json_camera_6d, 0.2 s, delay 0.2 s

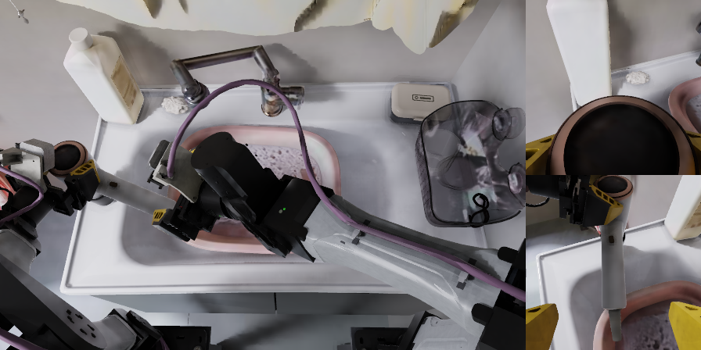R -139 24 610, -77 -5 64, 36 -86 37, 78. L -341 -25 699, 30 -70 65, 95 27 -15, 71. Camera 760, -4 -41 -91
{"right": {"position": [-0.139, 0.024, 0.610], "rotation": [-0.527, -0.511, -0.679, 0.360, -0.858, 0.366], "gripper": 0.078}, "left": {"position": [-0.341, -0.025, 0.699], "rotation": [0.071, -0.662, -0.746, 0.950, 0.272, -0.151], "gripper": 0.071}}

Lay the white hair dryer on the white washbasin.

{"right": {"position": [-0.139, 0.025, 0.614], "rotation": [-0.534, -0.515, -0.670, 0.360, -0.856, 0.370], "gripper": 0.078}, "left": {"position": [-0.344, -0.047, 0.654], "rotation": [0.046, -0.661, -0.749, 0.953, 0.255, -0.166], "gripper": 0.029}}
